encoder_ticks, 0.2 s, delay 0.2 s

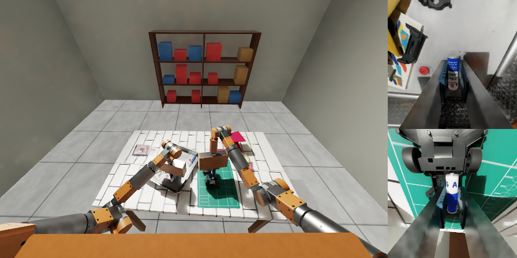R joints 144 -101 -107 -48 11 114 13, 465 -109 36, -20 -3 -98, 15 -99 0, 13. L joints -114 -102 133 -82 -9 108 -27, 465 120 15, 0 -1 -100, -33 -94 1, 13. Torso joints 163. Base. Camera 58 0 753, 75 0 -66, 0 -100 0
3687,894,826,1499,2169,3346,2199,13,751,882,3564,1112,1951,3274,1737,13,163,0,0,2048

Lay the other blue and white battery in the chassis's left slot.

3665,900,817,1456,2165,3332,2200,7,751,882,3564,1112,1951,3274,1737,7,163,0,0,2048
